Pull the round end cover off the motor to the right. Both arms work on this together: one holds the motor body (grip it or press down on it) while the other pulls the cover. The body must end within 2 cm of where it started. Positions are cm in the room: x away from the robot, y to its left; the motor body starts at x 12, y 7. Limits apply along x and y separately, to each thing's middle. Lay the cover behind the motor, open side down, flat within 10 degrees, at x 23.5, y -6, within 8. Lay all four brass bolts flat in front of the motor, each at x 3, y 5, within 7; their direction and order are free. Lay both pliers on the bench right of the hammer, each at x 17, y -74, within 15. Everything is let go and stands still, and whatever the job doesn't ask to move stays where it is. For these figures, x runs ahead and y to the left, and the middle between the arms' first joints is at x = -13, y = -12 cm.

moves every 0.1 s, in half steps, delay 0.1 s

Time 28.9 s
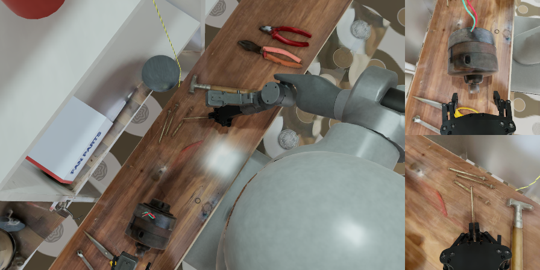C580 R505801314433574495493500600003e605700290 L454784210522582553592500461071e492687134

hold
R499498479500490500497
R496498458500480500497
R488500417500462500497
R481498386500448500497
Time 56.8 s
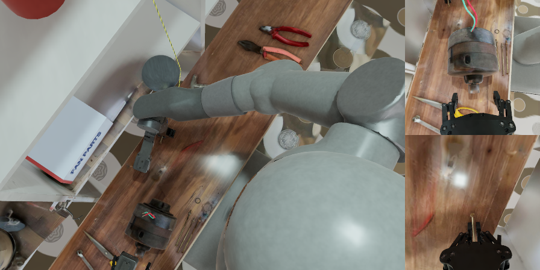C580 R467811301499600497405500530008e533698305 L454784210522582553592500461071e492687134

R496500499500500502491
R496498499500500502491
hold
hold
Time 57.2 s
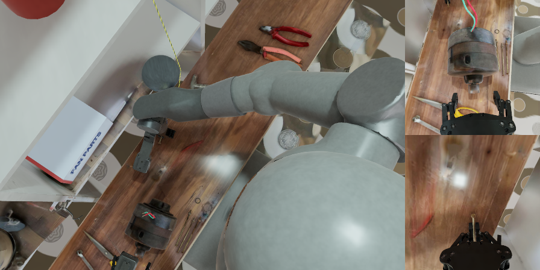C580 R467811301499600497405500530004e534698305 L454784210522582553592500461071e492687134

hold
R502480499
R505458497
R512454495
R517460490
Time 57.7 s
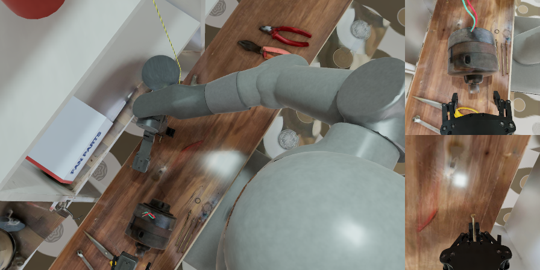C580 R468806301499600497405500531004e537698308 L454784210522582553592500461071e492687134

R515480491
R505496495
R502502499
hold
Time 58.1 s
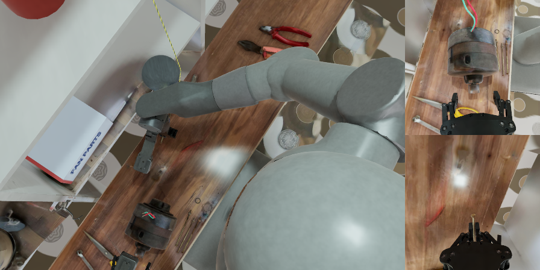C580 R469802300498600497405500531004e542699312 L454784210522582553592500461071e492687134

hold
R514502487500502500496
R525504473500506500496
R550508448498512500496
R564510431500518500496
R570516427498518500496
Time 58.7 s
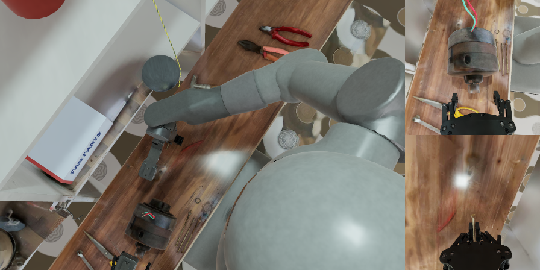C580 R476803293498600497407499538004e547701311 L454784210522582553592500461071e492687134

R565516427498516500496
R544524455499510498496
R523532475498504500496
R506532491
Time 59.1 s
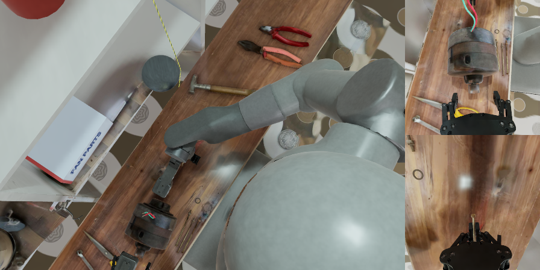C580 R486807282498600497411500546004e556705307 L454784210522582553592500461071e492687134

R506530493
R500516498498502500514
R502504499498502500509
R500500498500500500506
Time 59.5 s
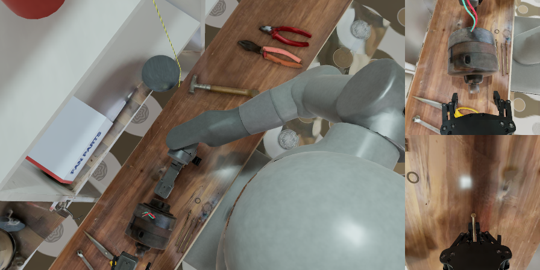C580 R487811282498600497412500547009e555706304 L454784210522582553592500461071e492687134

hold
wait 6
R501484502495500503505
R502470507491500504505
R511472523474502512500
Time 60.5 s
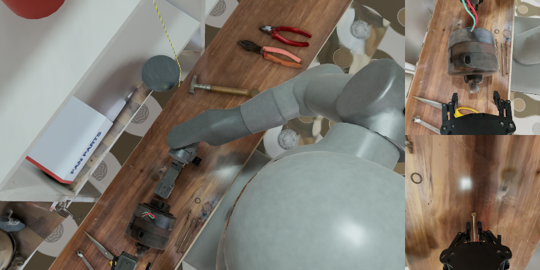C580 R487808282497600494412500547016e560705307 L454784210522582553592500461071e492687134

R517478533460502521500
R529482557453502525500
R529480557445502530500
R530486563450504527500
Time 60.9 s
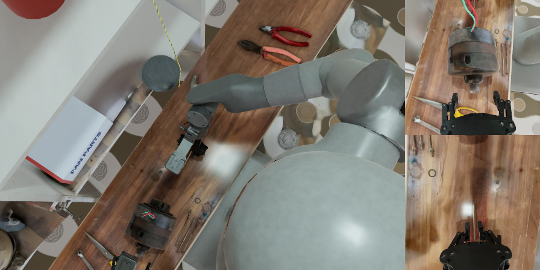C580 R490802287478588457411500545017e571702315 L454784210522582553592500461071e492687134

R531490559455504524500
R521492542467504517500
R512496536479504509500
R498496516490502506500
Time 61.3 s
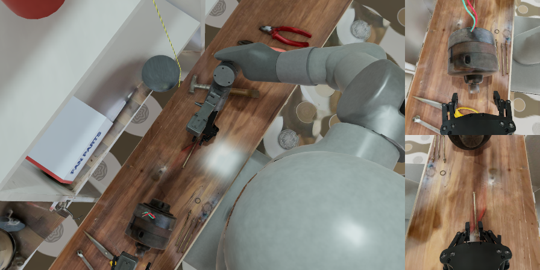C580 R496801295467570436411500546017e574700318 L454784210522582553592500461071e492687134

R495500511
R493496504
R495496505
R495496505
R495496505
R495498505
R497498503
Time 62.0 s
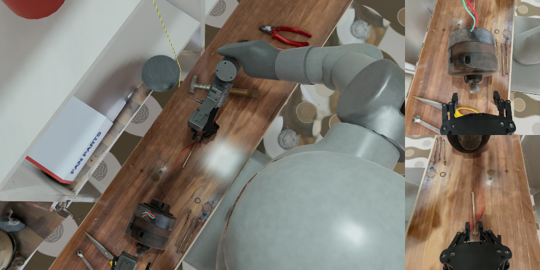C580 R495801296466569436412500547017e572700318 L454784210522582553592500461071e492687134

hold
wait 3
R500514500500500500492
R499530496500500500492
R496536491500500500495
